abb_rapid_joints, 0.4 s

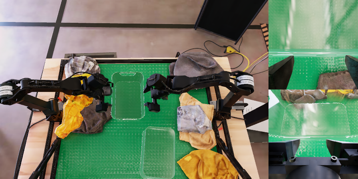R joints -12 96 60 -17 -5 168, 69 -33 102, 3 61 -79, 100 2 5, 66. L joints 16 75 41 -21 7 15, 70 142 101, 5 -60 -80, -100 -1 -5, 69. Camera -303 23 1024, 42 0 -91, -1 -100 0
T_ROB_R: MoveAbsJ [-11.5,96.4,60.4,-16.9,-5.3,168.4], vmax, fine, tool0;
T_ROB_R: g_MoveTo 65.9;
T_ROB_L: MoveAbsJ [16.5,75.2,41.0,-20.9,7.0,14.8], vmax, fine, tool0;
T_ROB_L: g_MoveTo 69.0;

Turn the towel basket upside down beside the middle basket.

T_ROB_R: MoveAbsJ [7.3,91.2,69.9,-26.3,18.1,173.4], vmax, fine, tool0;
T_ROB_R: g_MoveTo 67.1;
T_ROB_L: MoveAbsJ [-11.4,64.9,50.1,-36.7,-21.4,2.1], vmax, fine, tool0;
T_ROB_L: g_MoveTo 69.9;
